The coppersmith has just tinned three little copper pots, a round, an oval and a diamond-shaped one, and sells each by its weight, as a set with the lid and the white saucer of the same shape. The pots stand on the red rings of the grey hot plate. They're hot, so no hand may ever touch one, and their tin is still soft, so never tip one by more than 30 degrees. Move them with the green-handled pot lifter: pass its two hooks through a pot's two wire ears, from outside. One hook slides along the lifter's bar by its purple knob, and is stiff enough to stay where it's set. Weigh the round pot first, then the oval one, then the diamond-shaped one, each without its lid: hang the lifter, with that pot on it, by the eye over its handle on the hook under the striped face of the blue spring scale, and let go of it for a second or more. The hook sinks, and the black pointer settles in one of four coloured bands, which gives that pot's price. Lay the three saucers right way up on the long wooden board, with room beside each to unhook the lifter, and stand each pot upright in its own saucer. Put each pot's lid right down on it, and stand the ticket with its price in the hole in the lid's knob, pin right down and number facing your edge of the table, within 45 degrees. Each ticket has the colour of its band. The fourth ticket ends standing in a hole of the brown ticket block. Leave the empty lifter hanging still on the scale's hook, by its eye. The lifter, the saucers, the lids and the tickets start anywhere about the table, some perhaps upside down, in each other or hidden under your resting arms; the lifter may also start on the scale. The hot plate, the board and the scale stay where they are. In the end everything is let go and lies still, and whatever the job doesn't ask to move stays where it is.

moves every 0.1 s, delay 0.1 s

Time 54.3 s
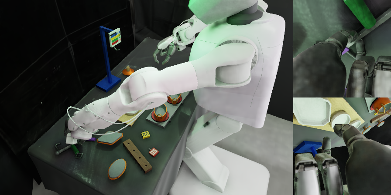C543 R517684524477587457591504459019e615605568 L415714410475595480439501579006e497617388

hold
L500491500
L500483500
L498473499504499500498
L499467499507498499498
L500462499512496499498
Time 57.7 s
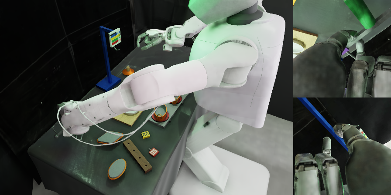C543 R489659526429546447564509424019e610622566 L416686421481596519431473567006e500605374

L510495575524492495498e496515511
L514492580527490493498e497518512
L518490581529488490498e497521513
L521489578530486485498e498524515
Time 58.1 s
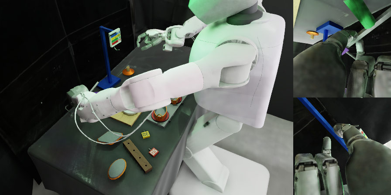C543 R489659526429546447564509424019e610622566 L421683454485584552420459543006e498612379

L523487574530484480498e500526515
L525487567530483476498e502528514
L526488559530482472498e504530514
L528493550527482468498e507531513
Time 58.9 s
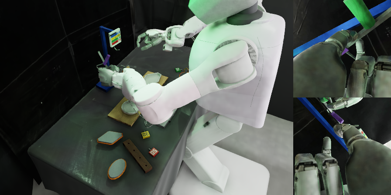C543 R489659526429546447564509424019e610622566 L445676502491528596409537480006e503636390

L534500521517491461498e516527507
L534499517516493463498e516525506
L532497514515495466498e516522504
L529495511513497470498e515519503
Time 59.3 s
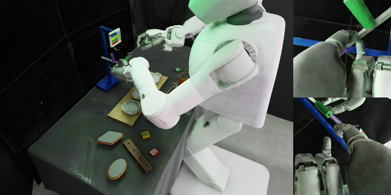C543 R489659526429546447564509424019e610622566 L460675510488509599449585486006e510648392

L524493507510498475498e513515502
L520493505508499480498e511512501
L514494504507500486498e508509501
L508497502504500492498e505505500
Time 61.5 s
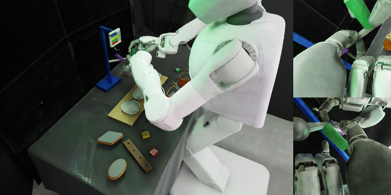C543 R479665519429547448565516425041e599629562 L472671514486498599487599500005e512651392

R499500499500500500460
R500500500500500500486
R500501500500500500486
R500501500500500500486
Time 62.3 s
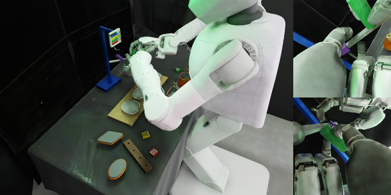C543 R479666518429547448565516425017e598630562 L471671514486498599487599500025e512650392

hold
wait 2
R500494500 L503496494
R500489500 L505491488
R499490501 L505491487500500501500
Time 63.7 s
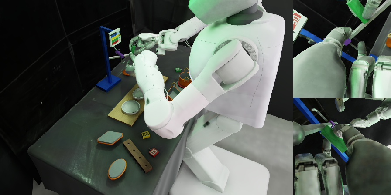C543 R479660518429547448565516426017e599627563 L477663503489497599480598501026e511645380

R499498500e502504499 L504494492501500503500
R499498500e502504499 L503494493500500503500e498492492
R500499500 L503495494500501503500e497491492
R500498500 L502495495
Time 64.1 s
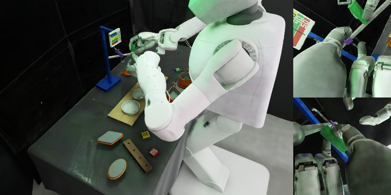C543 R479659518429547448565516425017e600628563 L479660500490495599476597502026e511643376

L502496496
R500498500 L502496496500500502500
L502497496
L502497496500500502500
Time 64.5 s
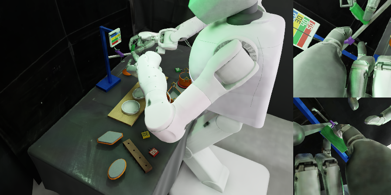C543 R479658518429547448565516425017e600628563 L480658498491495599474597503026e511642374

R500499500 L502497497
R500498500 L501497497
L501497497500500502500
L501498497
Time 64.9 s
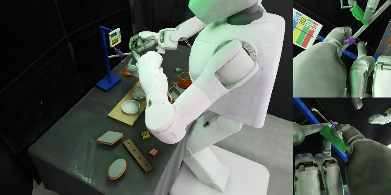C543 R479658518429547448565516425017e600628563 L481657497491495599472596503026e512641372

L501498497
R500499500 L502498498
L501498498500500501500
R500499500 L501498498e498493496
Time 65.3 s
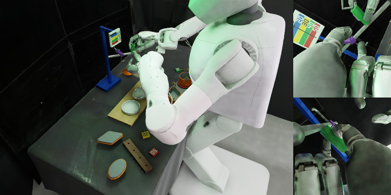C543 R479658518429547448565516425017e600628563 L481656496491495599471596503026e512640371

L501498498500501502500e497493496
R500499500 L501497497
L502497497
R500499500 L502498498
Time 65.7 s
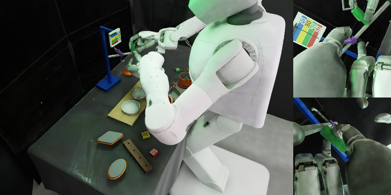C543 R479657518429547448565516425017e600627563 L482655495492494600469595503026e511639369

L501499498500500501500
hold
hold
hold
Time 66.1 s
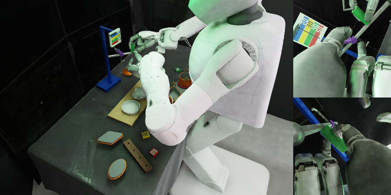C543 R479657518429547448565516425017e600627563 L482655494492494600468595503026e512638369

hold
L500498501501500501500e500500500
L500495502501501504500e500499500
L501490503502503508500e499498500
L502485504503505513500e499497499
L503482505503506516500e498496499
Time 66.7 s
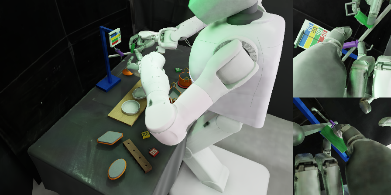C543 R479657518429547448565516425017e600627563 L482652495496491600460591507026e511638369

L506479507503507519500e497495500
L510476508504508522500e497495500
L515476507505510524500e497495499
L521477507504513526500e497494498
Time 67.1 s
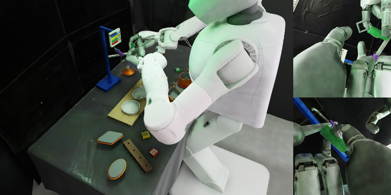C543 R479657518429547448565516425017e600627563 L486643498512486598435574518026e510636369

L527479507503514527500e497493499
L532483505503515528500e497493499
L536489503502517529500e497492498
L539495501500518529500e497492498
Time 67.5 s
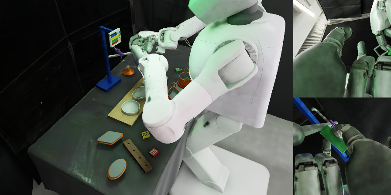C543 R479657518429547448565516425017e600627563 L498635500539491592417540539026e509633368

L540502498498519528500e497492498
L540509495497519527500e498492498
L539516492496519527500e498493498
L536522489495519526500e498493498
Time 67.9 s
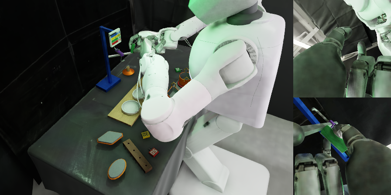C543 R479657518429547448565516425017e600627563 L515637499563516576423505563026e508629367

L531526486494518524500e498492498
L526529484493517523500e498493498
L521530483492516522500e499494498
L516530482491514519500e499494499
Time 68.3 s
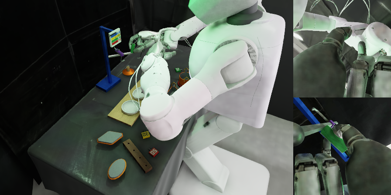C543 R479657518429547448565516425017e600627563 L528648492569547554445487582026e507627366

L510529482492513517500e499494498
L506526483492511515500e499495499
L503522484493508512500e500496498
L502518487495507510500e500497498
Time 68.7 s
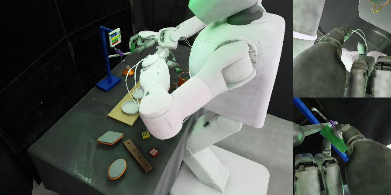C543 R479657518429547448565516425017e600627563 L532660485563570535464486592026e507624366

L500513491496505507500e499498500
L500507495497502504500e500498500
L500502498e500499500
hold
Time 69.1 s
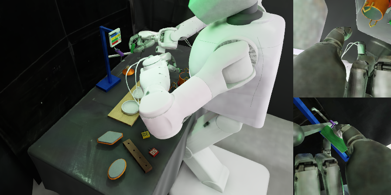C543 R479657518429547448565516425017e600627563 L533665482558577527471488595026e507623366

hold
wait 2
R501501500501500500490e501499500
R503505499502497498490e502498501
R507510498503494495490e504497502
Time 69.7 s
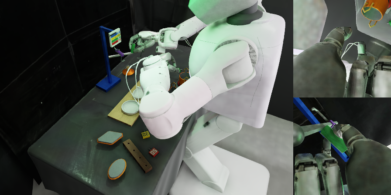C543 R479658518429548448566516426017e600627563 L533665481558577527471488595026e507623365

R511516498504492493490e506495503
R515520497504489491490e507494503
R520523497504487489490e509493504
R525524498503485487490e510492504
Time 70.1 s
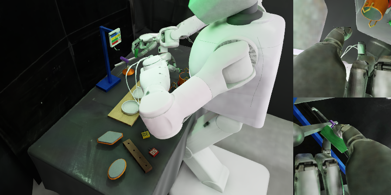C543 R485665516444559441577511437017e603625564 L532665481558577527471488595026e507623365

R530524498501484486490e511491504
R536523499500483485490e512491504
R541520499498483484490e513491504
R545515500496483484490e514491503
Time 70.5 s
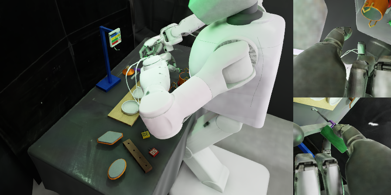C543 R499675515475568431591492459017e608621566 L532665481558577527471488595026e507623365

R548510501494483484490e514491503
R548504502492485484490e513491503
R547499502490487484490e513491502
R545494502489488485490e512492501
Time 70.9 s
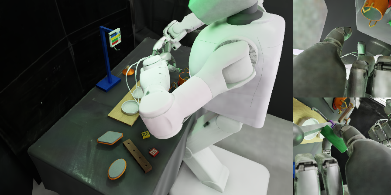C543 R520679514509561422593466485017e614617567 L532665481558577527471488595026e507623365

R541490503489489486490e511493501
R536488504489491488490e510494501
R530487503490493490490e510495500
R524488503492495492490e508496500
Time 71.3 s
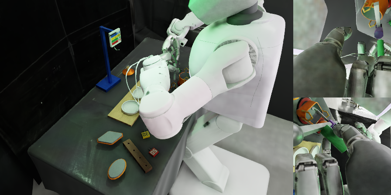C543 R537674515533543416585448506017e618615568 L532665481558577527471488595026e507623365

R517490503494497494490e506497500
R510494502497498496490e503499500
R504498500e501500500
hold
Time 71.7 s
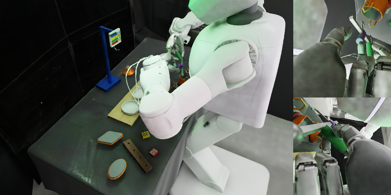C543 R543670516539534415581443514017e621613568 L532665481558577527471488595026e507623365

hold
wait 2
L501501504504497499500
L503501507507493499500
L504501508508491498500
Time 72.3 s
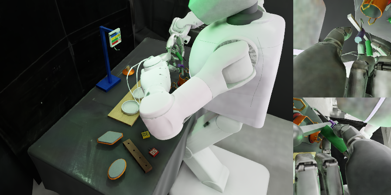C543 R543670516539534415581442514017e621613568 L533665483557575532468485593026e507624365

L504501510510489498500
L505502510510488498505
L506502510510489497505
L505502510510490498500
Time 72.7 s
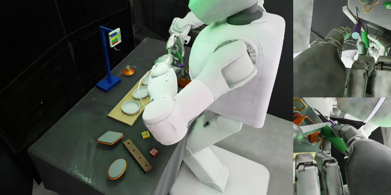C543 R543670516539534415580442514017e621613568 L534665487552567552452473583029e510628363

L505501510510490498500
L506503509506493498500
L506505508503496499500
L505505507
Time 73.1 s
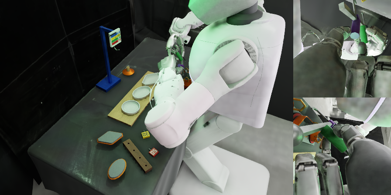C543 R543670516540534415580442514017e621613568 L537666491546559566441465573030e512633364

L505506507
L504505506
L504504505
L503503503500500500469
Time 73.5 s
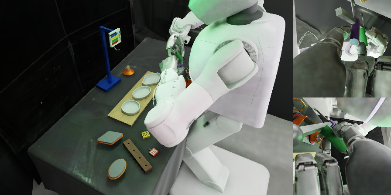C543 R543670516540534415580442514017e621613568 L538669493546559567441464572030e511636367

L501501501500500500469
L500500500500500500489
L500500500500500500489
L500501500500500500489
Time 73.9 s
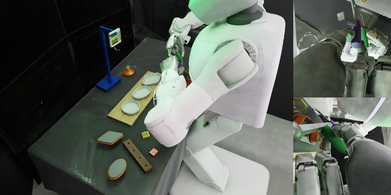C543 R543671516539534415580442514017e621614568 L539669494546559567441464572014e511637367

R500501500 L499502496
R500502500 L499503493500501499490
R501503499500501500490 L499504491
R501504499 L498505490
R500504499 L498505489500501500490
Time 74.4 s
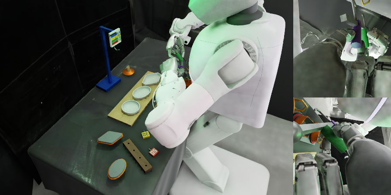C543 R543672516539534414581442514017e621614567 L539670491547558566441464573014e512635365

R500504499500501500490 L498505489
R501504499 L498505489
R501503500500501500490 L499505490500501500490
R500502500 L499504493
